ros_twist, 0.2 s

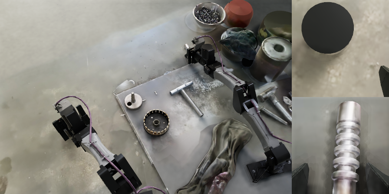R 738 -195 7, 93 19 -32, 20 -98 1, 56. L 375 511 134, 71 35 -61, 44 -90 -1, 86. Camera -193 311 1219, 50 -13 -86, -24 -97 0

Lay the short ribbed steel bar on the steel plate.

right_twist: {linear: {x: 0.000, y: 0.000, z: 0.000}, angular: {x: 0.00, y: 0.00, z: 0.00}}
right_gripper: {position: 0.056}
left_twist: {linear: {x: 0.000, y: 0.000, z: 0.000}, angular: {x: 0.00, y: 0.00, z: 0.00}}
left_gripper: {position: 0.087}
